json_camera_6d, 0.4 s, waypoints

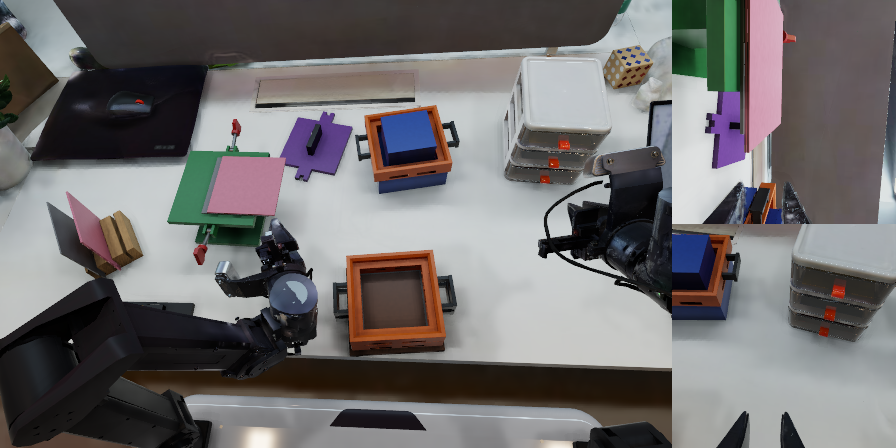R 316 -19 557, -3 -43 90, 99 -15 -4, 17. L -97 9 716, -23 -77 60, -13 -59 -80, 15. Camera 742, -11 -48 -87
{"right": {"position": [0.316, -0.019, 0.557], "rotation": [-0.152, -0.890, -0.429, 0.988, -0.151, -0.038], "gripper": 0.017}, "left": {"position": [-0.097, 0.009, 0.716], "rotation": [-0.964, 0.263, -0.037, -0.130, -0.586, -0.800], "gripper": 0.015}}

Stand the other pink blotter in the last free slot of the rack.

{"right": {"position": [0.315, -0.023, 0.557], "rotation": [-0.158, -0.885, -0.437, 0.987, -0.159, -0.033], "gripper": 0.018}, "left": {"position": [-0.100, -0.008, 0.745], "rotation": [-0.965, 0.260, -0.026, -0.135, -0.584, -0.801], "gripper": 0.016}}
